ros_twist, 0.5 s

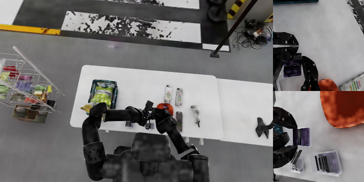R 400 -3 73, 20 58 -79, -94 34 1, 48. L 414 39 79, 47 8 -88, -32 -91 -26, 2. Camera 36 59 1457, 37 2 -93, 8 -100 1

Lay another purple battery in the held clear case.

right_twist: {linear: {x: 0.001, y: 0.001, z: -0.001}, angular: {x: 0.02, y: 0.00, z: 0.01}}
right_gripper: {position: 0.063}
left_twist: {linear: {x: 0.000, y: 0.000, z: 0.000}, angular: {x: 0.00, y: 0.00, z: 0.00}}
left_gripper: {position: 0.000}
